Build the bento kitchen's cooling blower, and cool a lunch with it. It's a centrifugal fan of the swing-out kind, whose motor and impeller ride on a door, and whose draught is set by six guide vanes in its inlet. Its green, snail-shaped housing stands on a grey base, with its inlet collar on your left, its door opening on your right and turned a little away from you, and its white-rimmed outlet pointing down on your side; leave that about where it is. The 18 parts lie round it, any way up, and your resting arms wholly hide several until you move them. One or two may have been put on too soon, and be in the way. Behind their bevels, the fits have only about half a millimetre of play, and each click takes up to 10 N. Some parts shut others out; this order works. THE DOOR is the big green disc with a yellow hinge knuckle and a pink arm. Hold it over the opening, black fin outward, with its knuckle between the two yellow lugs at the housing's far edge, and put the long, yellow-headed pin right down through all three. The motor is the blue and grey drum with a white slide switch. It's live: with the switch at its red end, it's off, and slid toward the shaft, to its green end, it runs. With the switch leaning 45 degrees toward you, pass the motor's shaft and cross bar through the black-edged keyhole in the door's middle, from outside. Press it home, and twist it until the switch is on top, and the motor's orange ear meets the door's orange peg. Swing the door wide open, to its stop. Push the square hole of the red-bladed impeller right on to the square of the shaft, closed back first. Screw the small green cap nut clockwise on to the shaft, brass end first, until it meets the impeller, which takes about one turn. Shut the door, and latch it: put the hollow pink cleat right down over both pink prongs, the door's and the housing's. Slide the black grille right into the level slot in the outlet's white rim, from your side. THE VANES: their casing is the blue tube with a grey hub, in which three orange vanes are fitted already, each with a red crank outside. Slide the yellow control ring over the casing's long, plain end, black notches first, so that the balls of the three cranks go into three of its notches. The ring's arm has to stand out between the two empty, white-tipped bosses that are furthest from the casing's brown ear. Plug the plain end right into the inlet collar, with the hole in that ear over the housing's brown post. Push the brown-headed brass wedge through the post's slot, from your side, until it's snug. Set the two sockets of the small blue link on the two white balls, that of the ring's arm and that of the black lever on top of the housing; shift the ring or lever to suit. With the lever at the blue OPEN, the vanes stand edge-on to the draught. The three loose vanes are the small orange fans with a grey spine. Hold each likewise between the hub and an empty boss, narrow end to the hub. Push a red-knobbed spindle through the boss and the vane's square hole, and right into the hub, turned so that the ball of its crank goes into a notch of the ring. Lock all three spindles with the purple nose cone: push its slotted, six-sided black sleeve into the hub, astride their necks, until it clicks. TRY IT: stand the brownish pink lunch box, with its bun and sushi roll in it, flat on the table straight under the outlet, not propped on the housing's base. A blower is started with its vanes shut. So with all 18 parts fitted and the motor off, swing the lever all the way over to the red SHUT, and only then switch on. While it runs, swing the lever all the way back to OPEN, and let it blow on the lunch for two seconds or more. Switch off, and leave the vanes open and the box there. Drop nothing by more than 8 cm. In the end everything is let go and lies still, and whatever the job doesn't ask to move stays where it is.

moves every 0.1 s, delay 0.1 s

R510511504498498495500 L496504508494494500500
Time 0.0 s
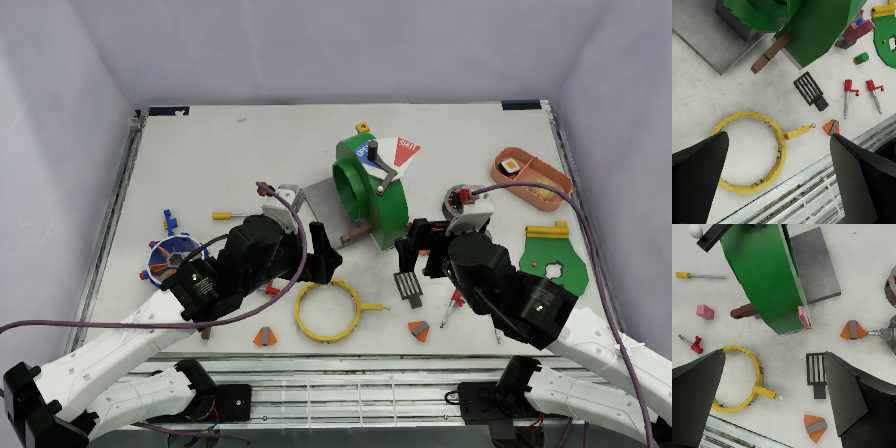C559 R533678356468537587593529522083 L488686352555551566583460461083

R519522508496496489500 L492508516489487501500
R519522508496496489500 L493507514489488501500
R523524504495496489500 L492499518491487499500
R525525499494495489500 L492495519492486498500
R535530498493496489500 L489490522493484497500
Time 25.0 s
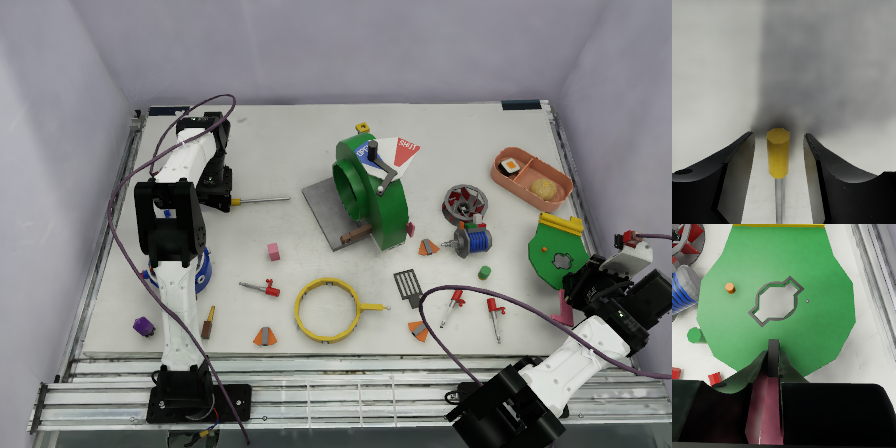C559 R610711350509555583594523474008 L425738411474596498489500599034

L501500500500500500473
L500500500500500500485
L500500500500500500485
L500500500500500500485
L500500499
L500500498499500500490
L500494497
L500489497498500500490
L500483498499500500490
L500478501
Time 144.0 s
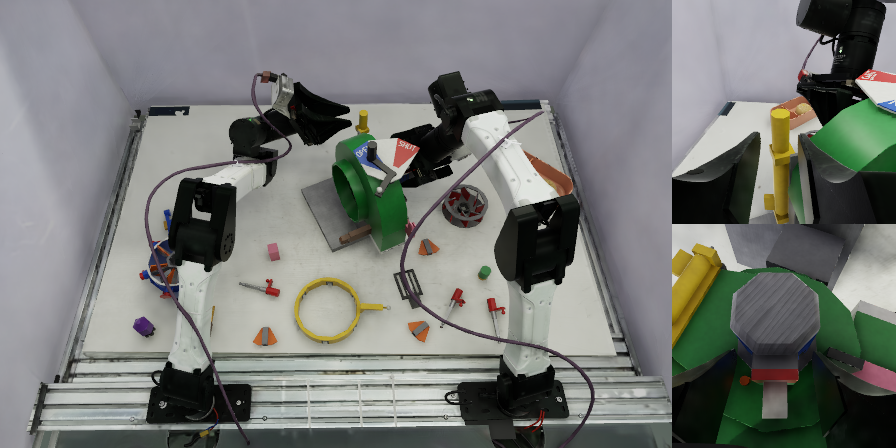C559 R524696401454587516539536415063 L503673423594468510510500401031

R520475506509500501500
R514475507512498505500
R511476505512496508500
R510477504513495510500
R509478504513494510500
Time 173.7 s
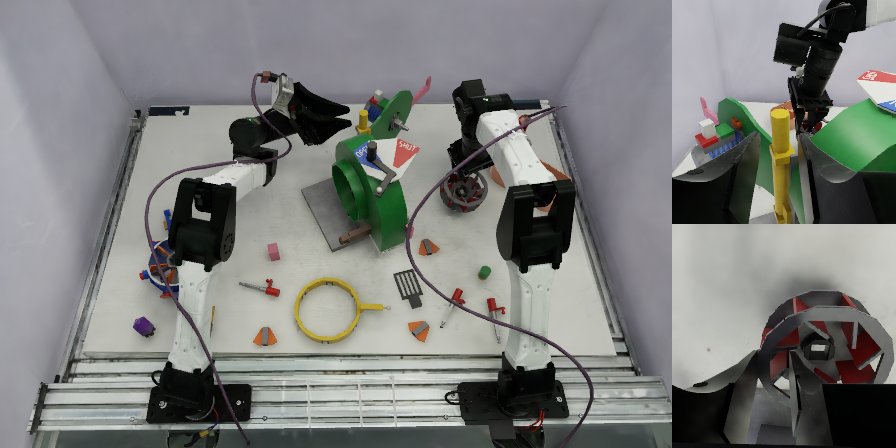C559 R568715418524593527531519407024 L503672423594468510510500401031

R485439492518491508490
R484444484516489511490
R483450485518488516490
R484454492521488520490
R487478506522490524490
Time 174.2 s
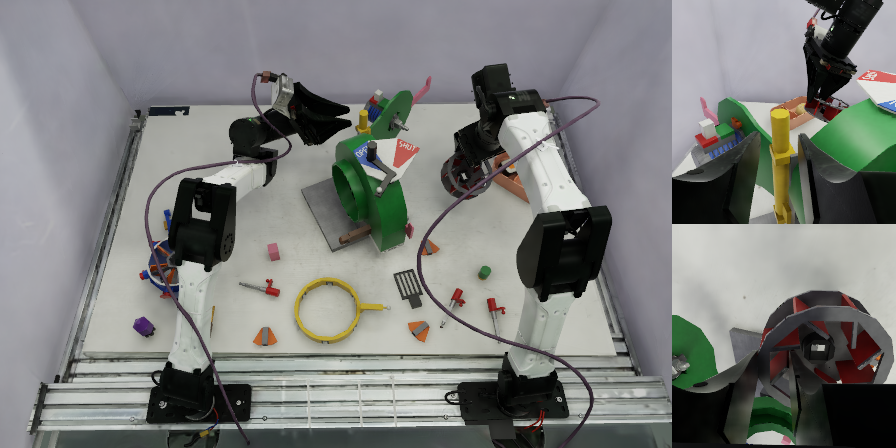C559 R564696413510589544537538415024 L503672423594468510510500401031

R488499520521491526490
R487515533522492527490
R486519541524493527490
R485512543528494525490
R486507544530494524490
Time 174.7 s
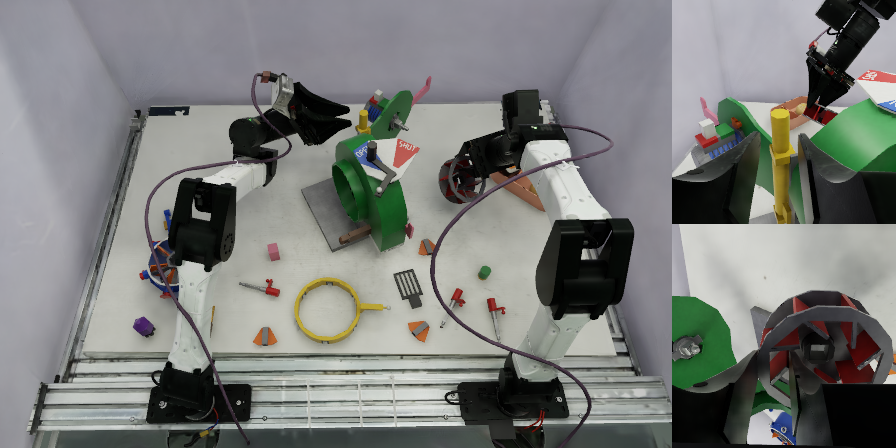C559 R564703415484582556527558423024 L503672423594468510510500401031

R486500541531494522490
R487495537532494521490
R486484532534494518490
R485475527535494517490
R483465521537493515490
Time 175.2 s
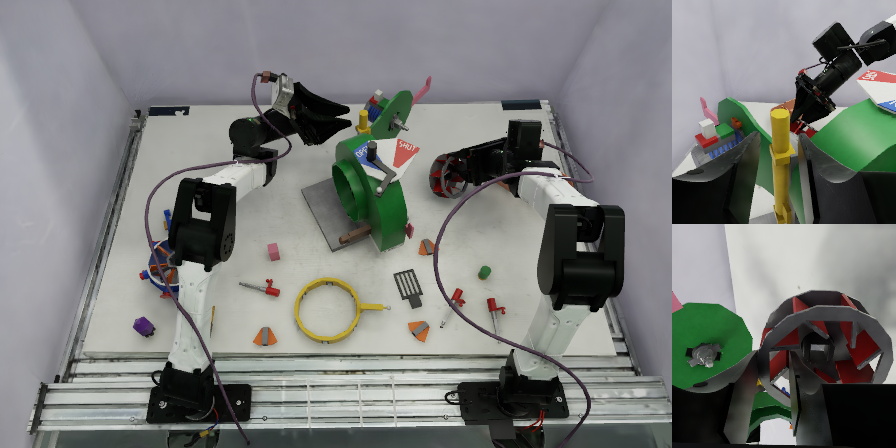C559 R562712424466561572515579440024 L503672423594468510510500401031

R483458516537493513490
R482452510538493511490
R480447506538493510490
R477442501537493509490
R473440497536493508490
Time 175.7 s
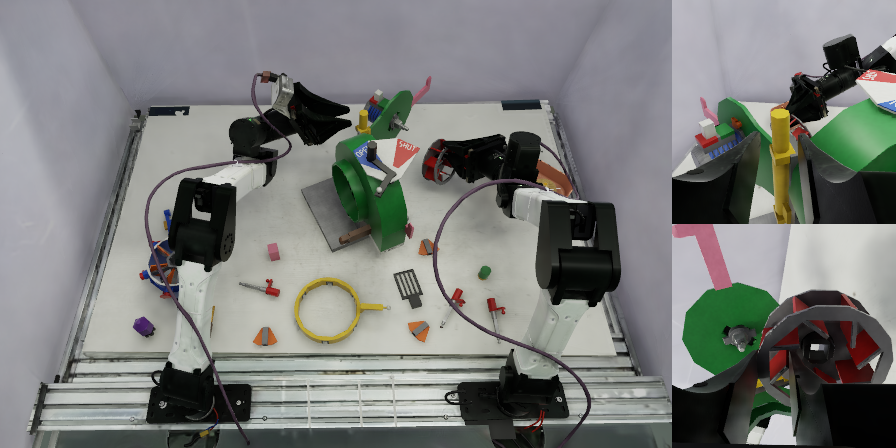C559 R558706429457531585507595468024 L503672423594468510510500401031

R469443498532493507490
R464448498529494506490
R468462499521495505490
R476471500515496504490
R485476501511498503490
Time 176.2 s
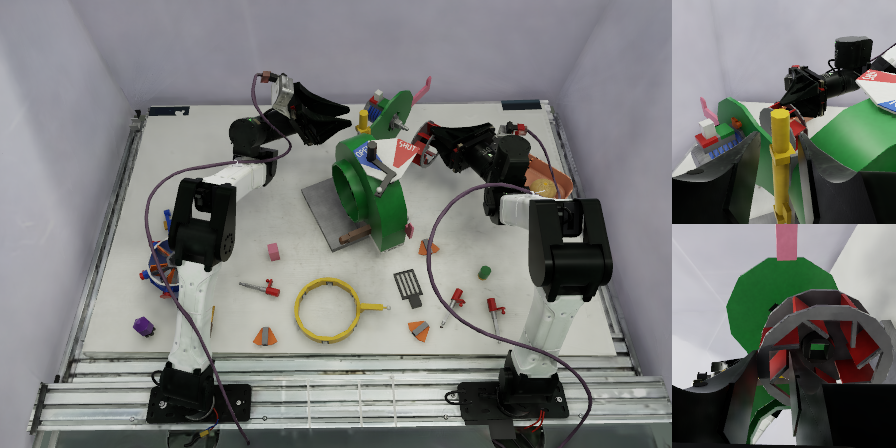C559 R549695430451508587503600492024 L503672423594468510510500401031

R489477504510499503490
R489476505510499502490
R488476505510499502490
R490477503510499502490
R491478501509499502490
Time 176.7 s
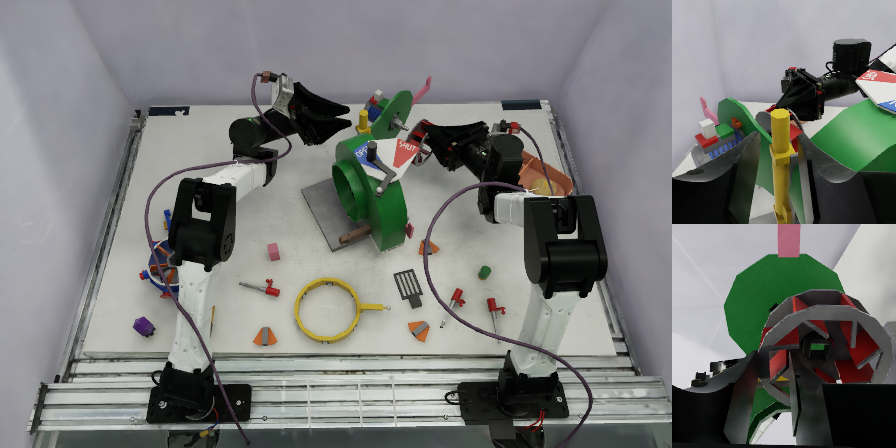C559 R546695431450507586503600493024 L503672423594468510510500401031

R493478500509499503490
R494477500509499503490
R494477500509499502490
R494477500509499502490
R495477500509499502490
R496480499509499502490
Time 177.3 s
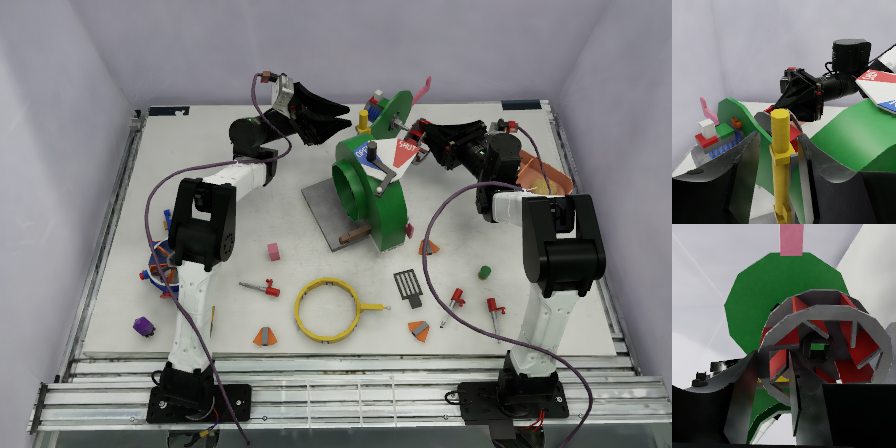C559 R545694432450506586502600495024 L503672423594468510510500401031

R498484499507500501490
R500489499505500501490
R500494499
R500497499
hold
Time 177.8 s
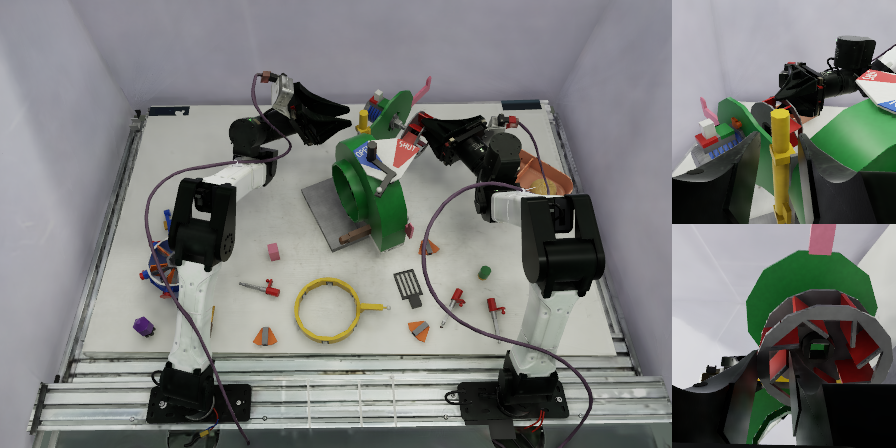C559 R544690432449499586500600502024 L503672423594468510510500401031

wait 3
R499501501499501499490
R497501503499502499490
R495501504
R494501505498502499490
R494501507
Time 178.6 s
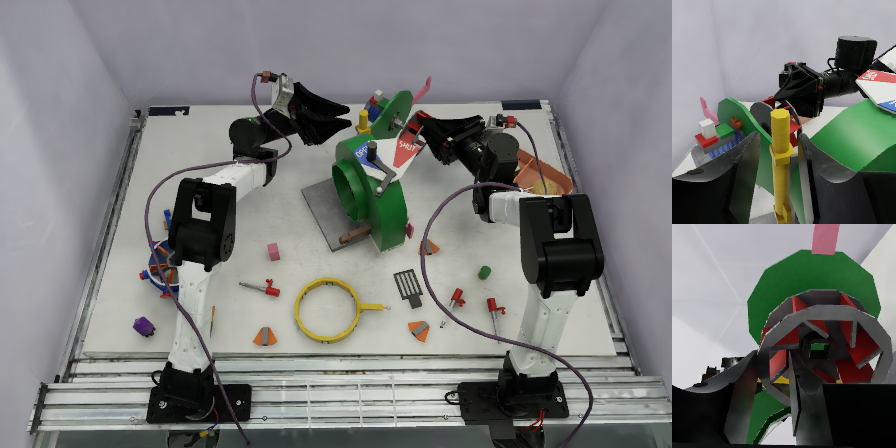C559 R543689432450498587500600502024 L503672423594468510510500401031

R495501508498502499490
R495503508
R494503508
R492503509
R493502508
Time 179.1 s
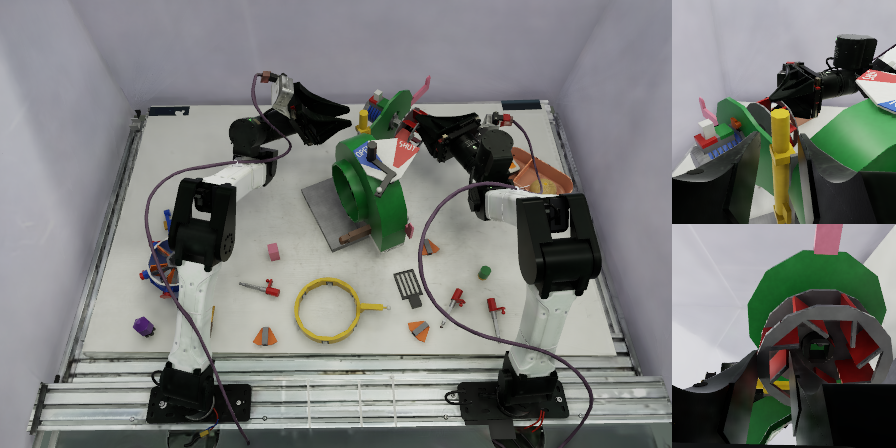C559 R541689434451499587500600501024 L503672423594468510510500401031

R496503506
R497503504
R497503503
R497503503
R497502503
R497503503
R498502502
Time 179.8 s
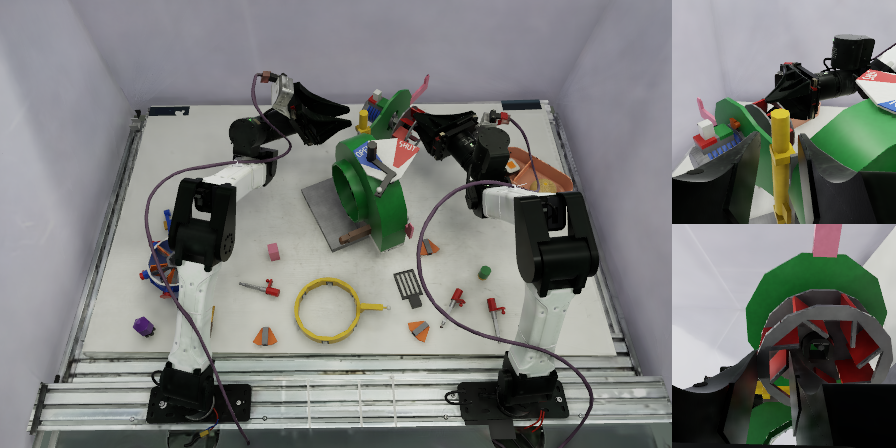C559 R540689435452500588500600500024 L503672423594468510510500401031

R498502501
R498502501
R496502503501497499490
R495502504501495499490
R494502505501496499490
R494502505
R494502504
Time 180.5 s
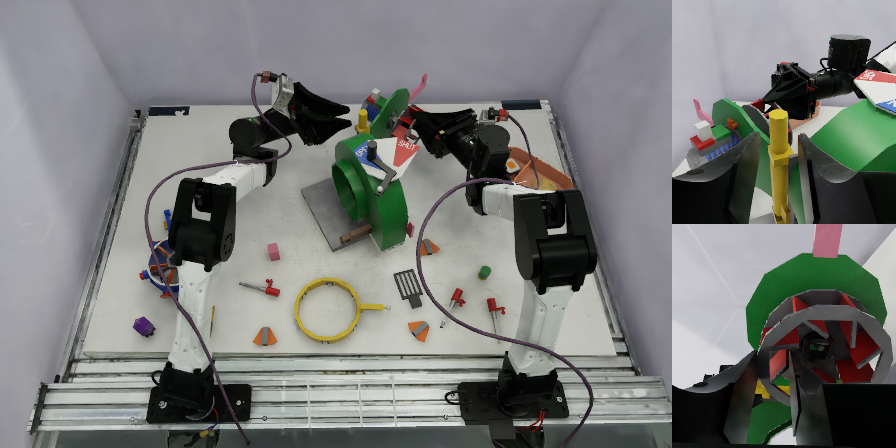C559 R540689436450499586500600501024 L503672423594468510510500401031

R493502504
R494502503
R495502503
R495502502
R495502502
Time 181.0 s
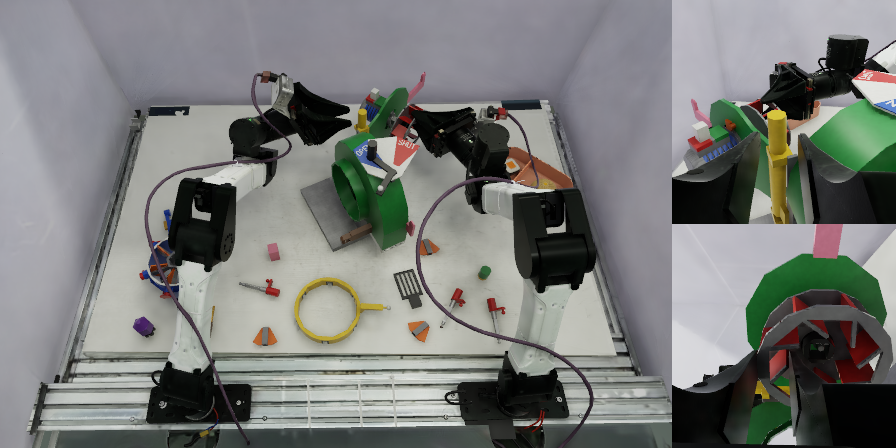C559 R539689437449499586501600501024 L503672423594468510510500401031

R495502502
R495502502
R495502502
R495502502
R498501499
R501500496500498500490
R503500495
R504501495500495500490
R505503496500493500490
R502503498500494500490
R499502501500496500490
R499502502
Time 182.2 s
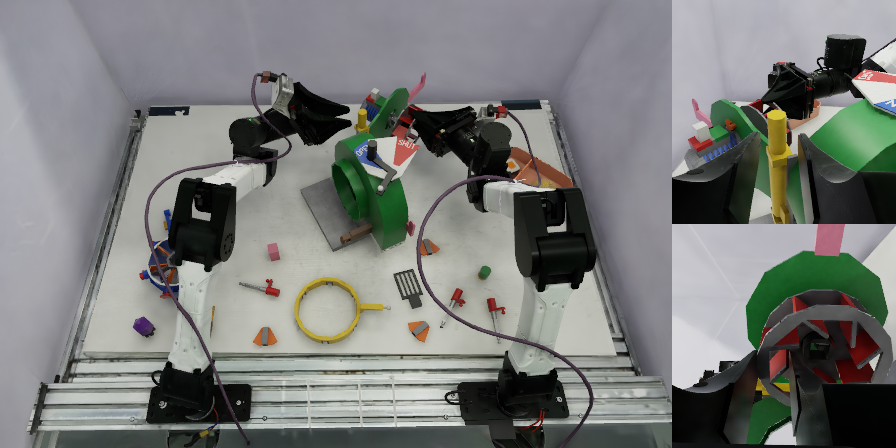C559 R539689436446499584501600501024 L503672423594468510510500401031

R499502501
R500502501
R501502501
R501502501
R501502501
R501502501
R501502501
R501502501
R499502503
R497502504
R496502505
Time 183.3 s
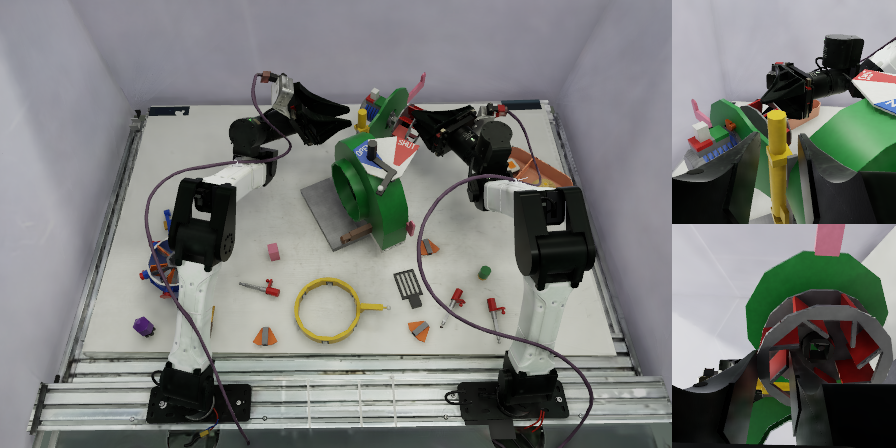C559 R539689437445499583501600502024 L503672423594468510510500401031

R495502506
R494502506
R494501504
R499501502
R501501501
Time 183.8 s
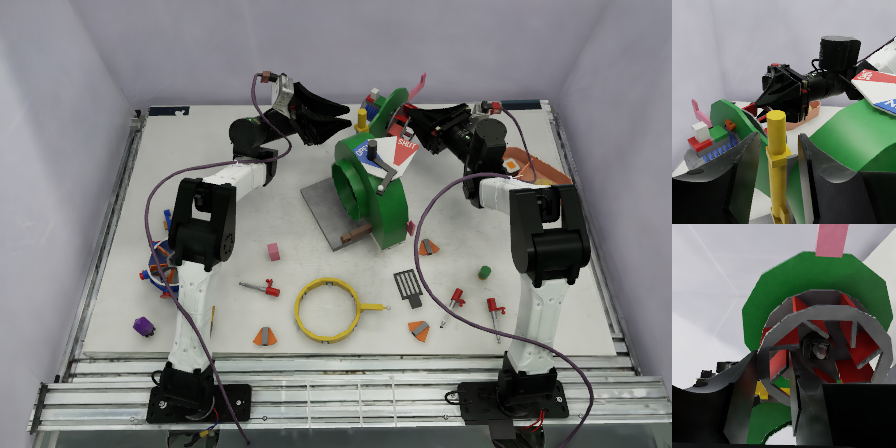C559 R537689438444499583501600502024 L503672423594468510510500401031

R502501501
R502501501
R502501501
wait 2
R500501501
R497500503500501500490
R494500503
R493500504
R494499503
R493499503
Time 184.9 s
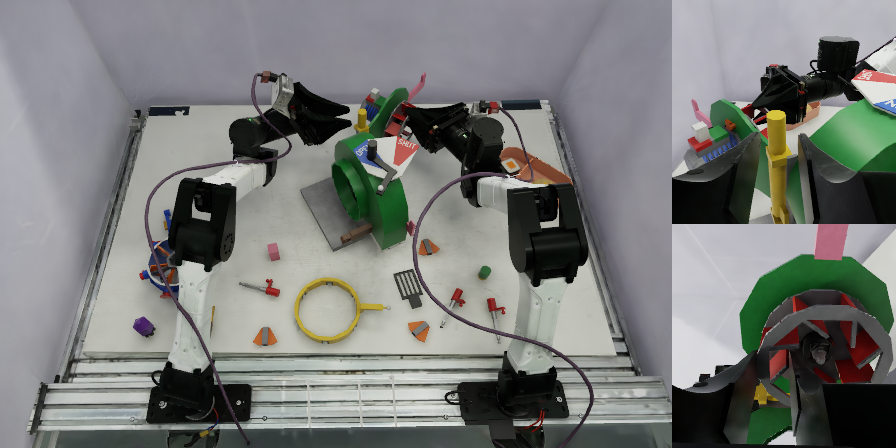C559 R536689439445499583501600501024 L503672423594468510510500401031

R492498502500499501490
R493499502
R494499500
R496499499
R496499499
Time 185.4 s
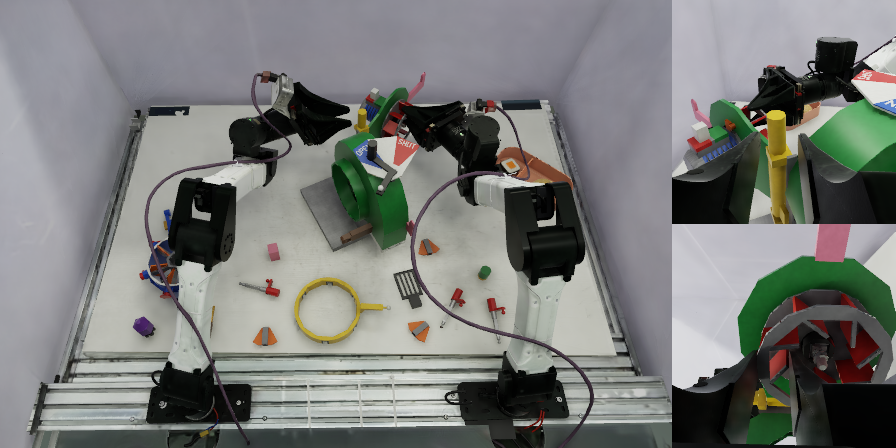C559 R534690441445499584500600501024 L503672423594468510510500401031

R496499499
R496499499
R496499499
R496498499
R497498499
R497498499
R497498499
R497498499
R497498499
R497499499
R497499499
R497499499
R500500500
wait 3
R500500500500500500514
R500500500500500500514
R500500500500500500513
R504504500
R509506501
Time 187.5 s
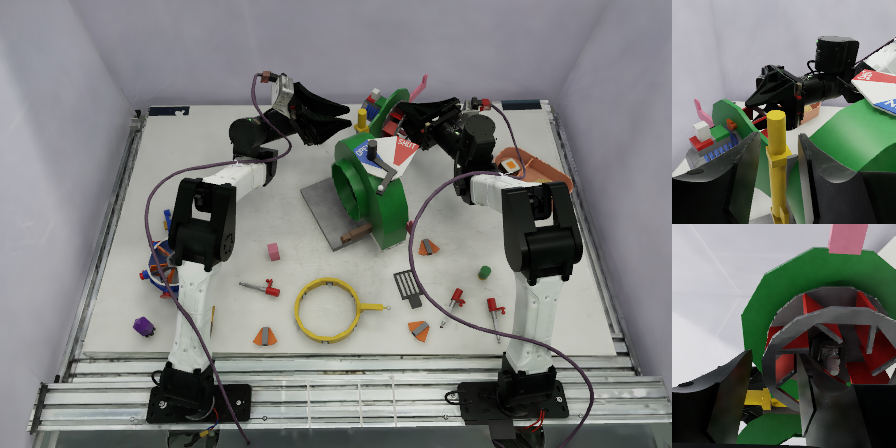C559 R531688440444498583499600502037 L503672423594468510510500401031

R508505501
R508505501
R507505500
R506504500
R511504495500500499500
R515504490
R518503487
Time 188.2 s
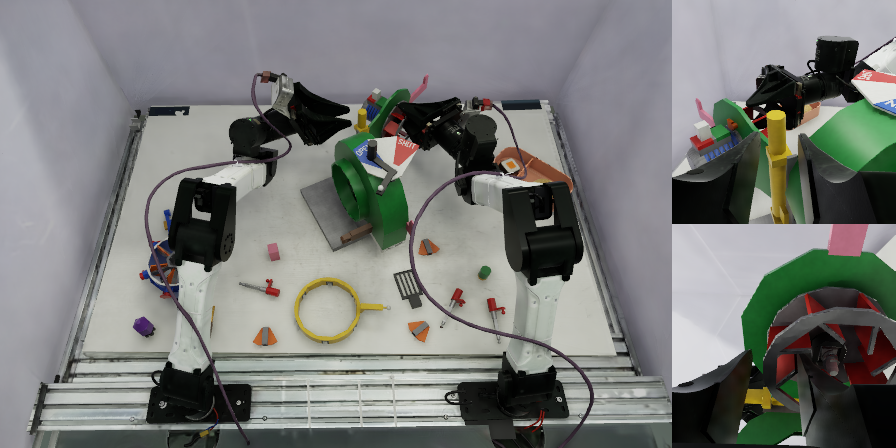C559 R533688440443498582499600502037 L503672423594468510510500401031

R513501488
R508494488
R505491488
R508492488501500499500
R509492488
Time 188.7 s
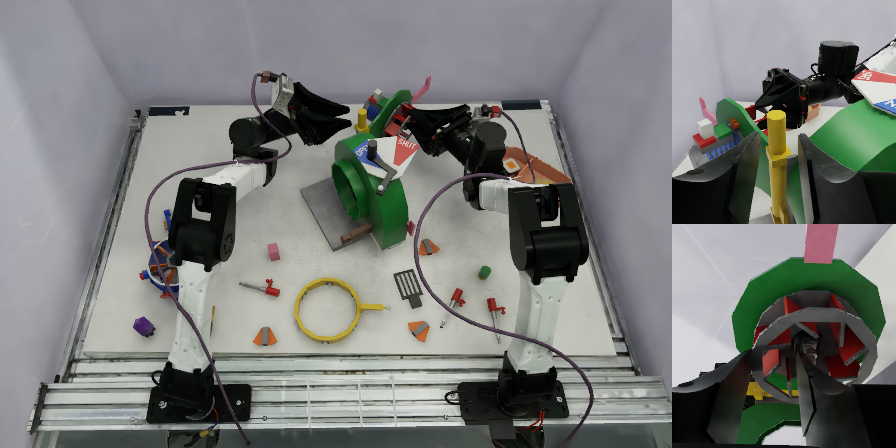C559 R538692438444499583499600501037 L503672423594468510510500401031

R510492489
R509492489500500499500
R507492490
R504492491
R501492491
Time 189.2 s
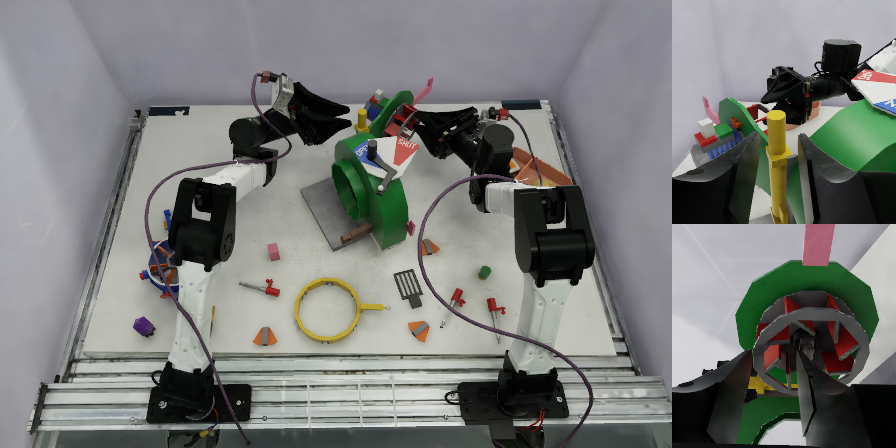C559 R541692437445499584500600500037 L503672423594468510510500401031

R500492492
R500493492
R500492493
R500492493
R500492494
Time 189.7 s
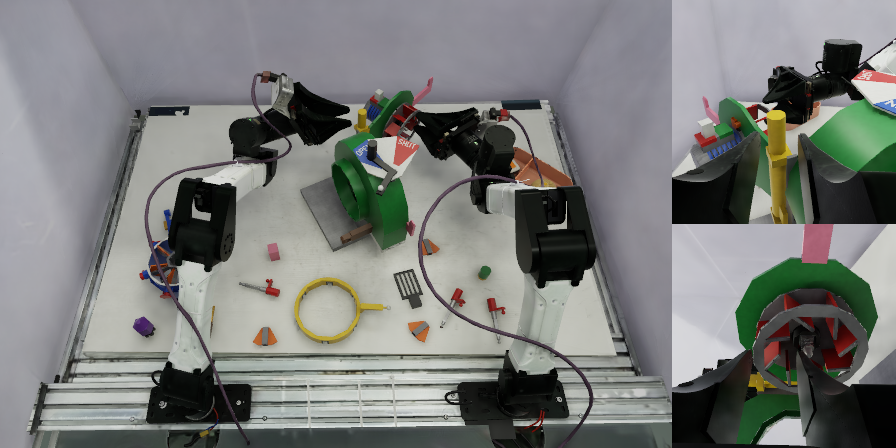C559 R541691436445499583500600500037 L503672423594468510510500401031

R500496496
R500502499
R500507500
R500508501
R500507501
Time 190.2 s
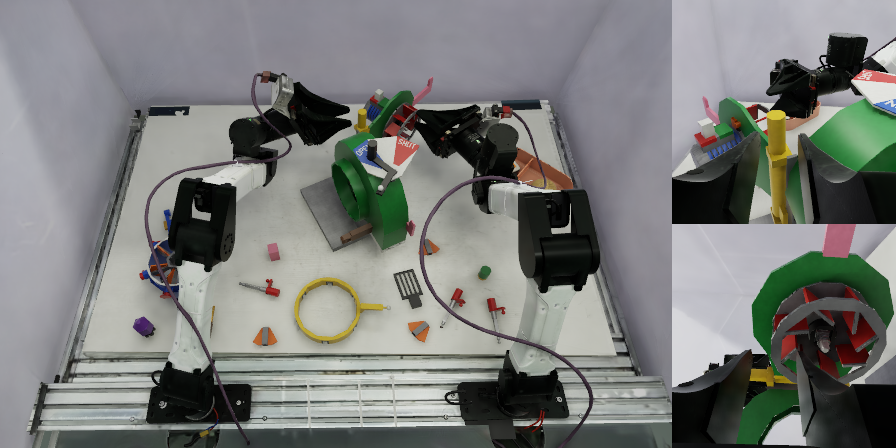C559 R541688434444498583500600502037 L503672423594468510510500401031

R500505501
R500503501
R500503501
R500503501
R500502501
R500502501
R500502501
R500502501
R500502501
R500502501
R500502501
R500502501
R500502501
R504508498496501493500
R508513495493501485500
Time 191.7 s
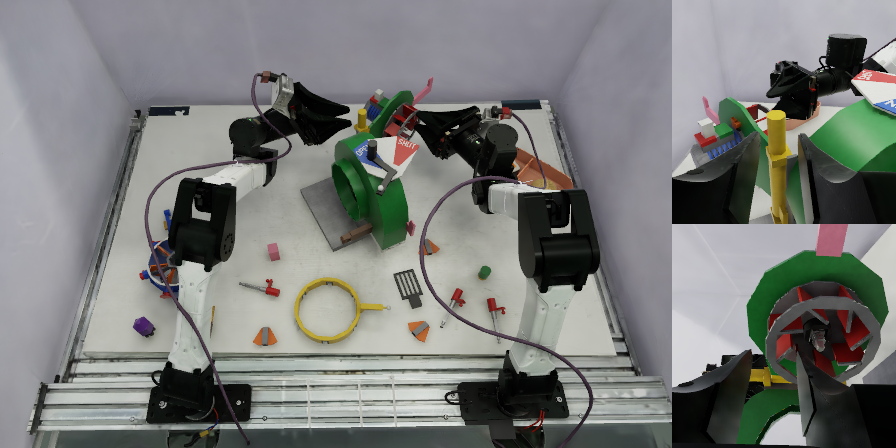C559 R541689435444500583501600501037 L503672423594468510510500401031

R514502485492500477500
R518481475494498473500
R521455462499495471500
R521443454501492471500
R518453452500490473500
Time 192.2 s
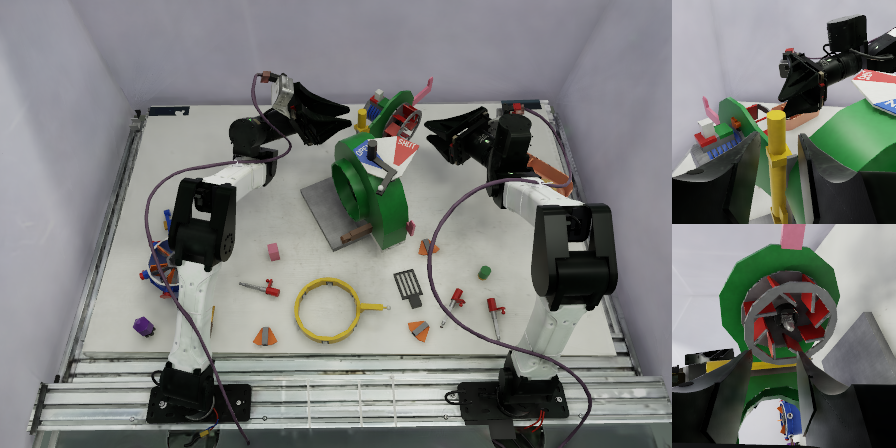C559 R548689428447522582526596491037 L503672423594468510510500401031

R516468451497489475500
R510487458495491480500
R509497456492490481500
R510497453492489481500
R509492460495491484500
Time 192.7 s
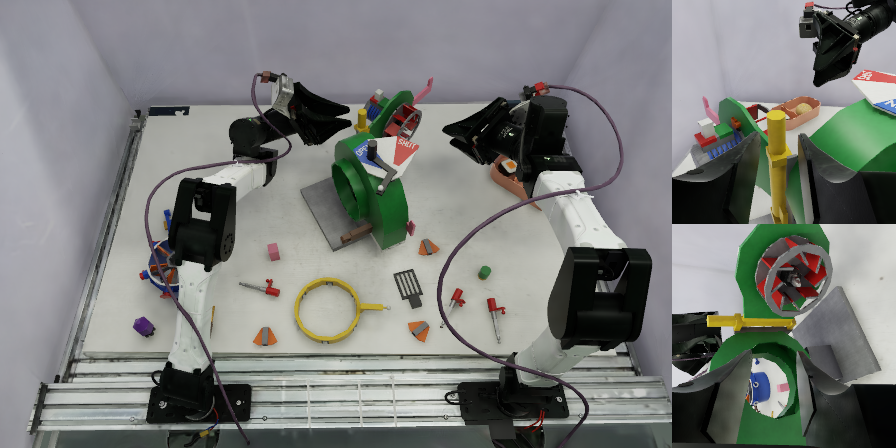C559 R555680414448538576552585492037 L503672423594468510510500401031

R510490457495490483500
R510494454494488482500
R511502452491487481500
R513509451489486480500
R513516452487486480505
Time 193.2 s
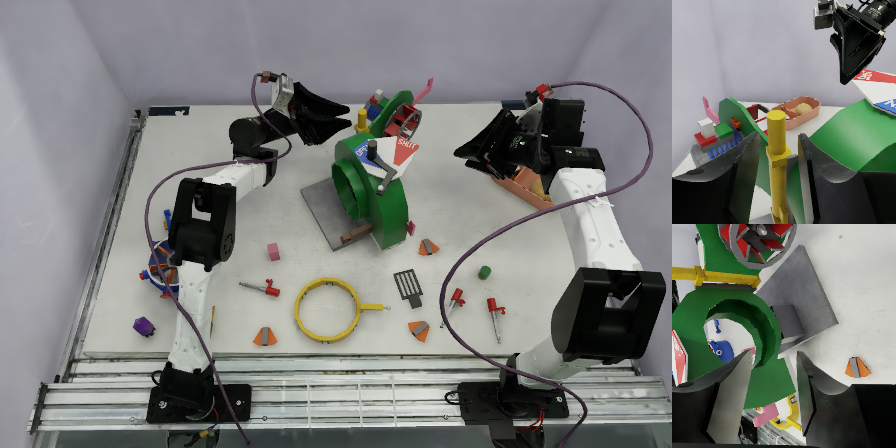C559 R560682401450556566569572492037 L503672423594468510510500401031

R513521454486486480505
R514524457485486480500
R515528460484486480500
R516531463483486481500
R516534465482486481500
